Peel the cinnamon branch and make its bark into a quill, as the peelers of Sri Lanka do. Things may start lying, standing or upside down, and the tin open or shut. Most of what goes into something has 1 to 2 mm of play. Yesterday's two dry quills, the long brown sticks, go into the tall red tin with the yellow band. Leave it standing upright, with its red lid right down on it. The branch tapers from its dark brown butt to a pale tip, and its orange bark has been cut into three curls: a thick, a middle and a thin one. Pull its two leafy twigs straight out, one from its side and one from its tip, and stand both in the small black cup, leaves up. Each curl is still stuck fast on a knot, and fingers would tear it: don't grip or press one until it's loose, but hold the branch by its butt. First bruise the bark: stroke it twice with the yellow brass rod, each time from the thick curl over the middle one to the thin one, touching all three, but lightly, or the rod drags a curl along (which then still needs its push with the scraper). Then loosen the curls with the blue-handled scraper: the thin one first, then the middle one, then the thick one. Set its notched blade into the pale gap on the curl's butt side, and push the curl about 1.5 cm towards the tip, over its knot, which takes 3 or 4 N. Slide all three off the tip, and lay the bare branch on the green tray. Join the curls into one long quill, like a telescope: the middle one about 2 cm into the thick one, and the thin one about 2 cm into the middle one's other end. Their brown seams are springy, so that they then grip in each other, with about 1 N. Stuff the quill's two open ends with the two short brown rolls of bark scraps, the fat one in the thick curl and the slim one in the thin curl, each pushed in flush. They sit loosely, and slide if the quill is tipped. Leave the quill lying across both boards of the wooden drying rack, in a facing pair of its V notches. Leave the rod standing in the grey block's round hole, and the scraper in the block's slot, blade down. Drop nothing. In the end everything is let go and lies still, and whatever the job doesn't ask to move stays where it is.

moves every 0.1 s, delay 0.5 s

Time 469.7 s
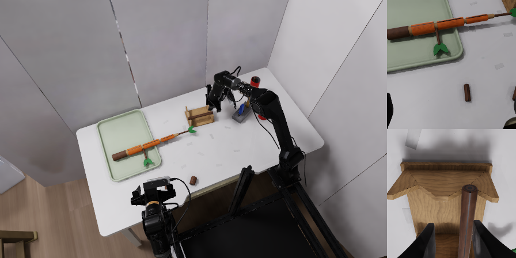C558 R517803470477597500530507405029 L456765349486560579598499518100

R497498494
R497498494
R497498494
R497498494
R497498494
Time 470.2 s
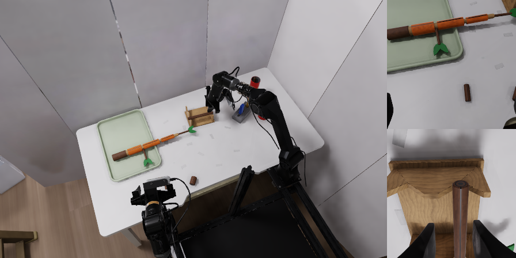C558 R517803468478598497527503404029 L456765349486560579598499518100

R497498494
R498499495
R499499497
R499499499
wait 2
R499501500
R499504500
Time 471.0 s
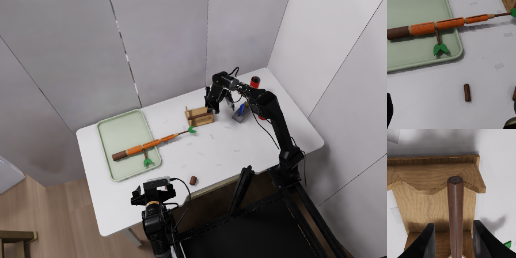C558 R516803467478597495527501404029 L456765349486560579598499518100

R498511500
R498517499
R498517499
R498517499
R499514500
R499513500
R499513500
R499512500
R499512500
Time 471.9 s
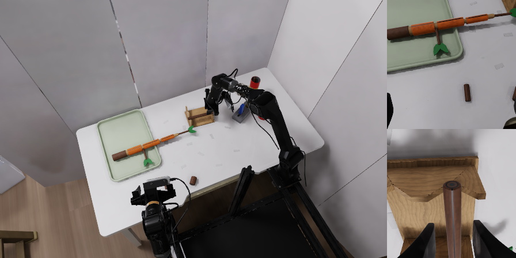C558 R515807466479597494526500404029 L456765349486560579598499518100

R499512500
R499509499
R500506500
R500504500
R500504500
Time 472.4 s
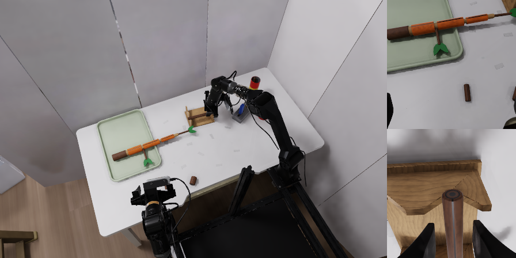C558 R515811466478597494526500403029 L456765349486560579598499518100

R500504500
R500504500
R500504500
R501504500
R501503500
R501502500
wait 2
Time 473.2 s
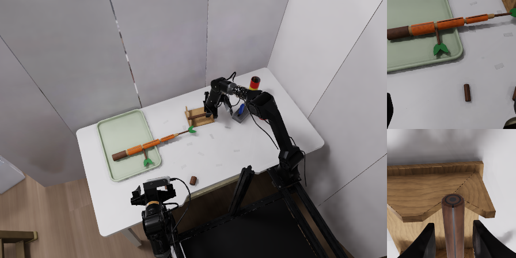C558 R515812466478597494526500403029 L456765349486560579598499518100

hold
R500501500500499500479
R500501500500500500479
R500500500500500500489
R500500500500500500494
R500501500500500499494
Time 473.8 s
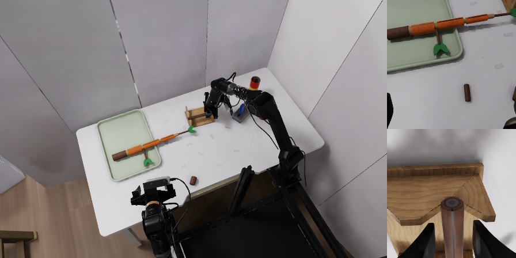C558 R515813465478597494526500404029 L456765349486560579598499518100

R500501500500500499494
R501500500
R502499501
R504499501
R506499502
R508499503
R509499502
R509500502
R509501502
R507501502
R507501502
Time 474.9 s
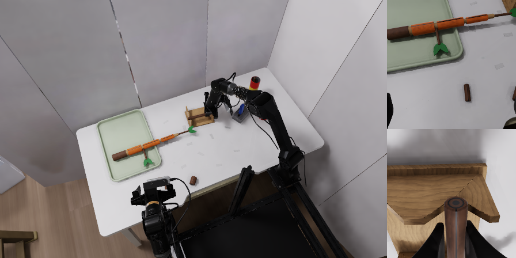C558 R515813466478597495527501404015 L456765349486560579598499518100

R507500502499500499516
R507500502499500499516
R507501502499500499511
R505500501
R505500501
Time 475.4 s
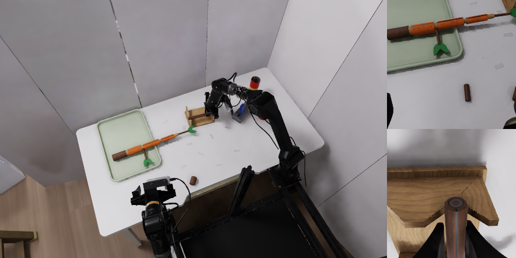C558 R515813466478597495527502404015 L456765349486560579598499518100

R506500501
R505495500
R505490500
R506482500
R506474501
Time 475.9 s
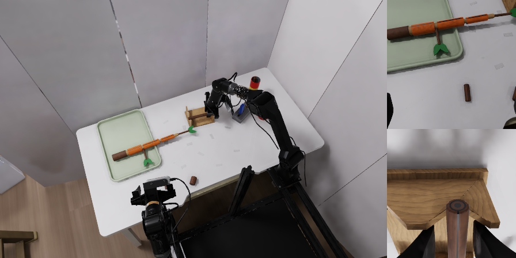C558 R516813466477597495528502404029 L456765349486560579598499518100

R513476505
R519482509501501501500
R518489509
R519495508
R516497506500501501500
R515496506
R513495506
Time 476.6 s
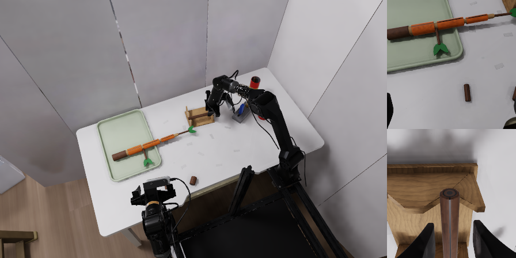C558 R517808465478597494528500404029 L456765349486560579598499518100

R510495506501501502500
R510495506
R510496506
R510496506
R508495506
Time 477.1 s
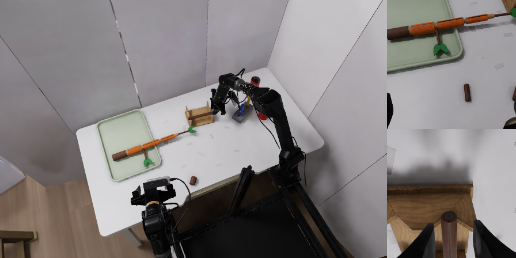C558 R524808467478597493528499404029 L456765349486560579598499518100

R505495505
R503495504
R502495503
R502495503
R502496502
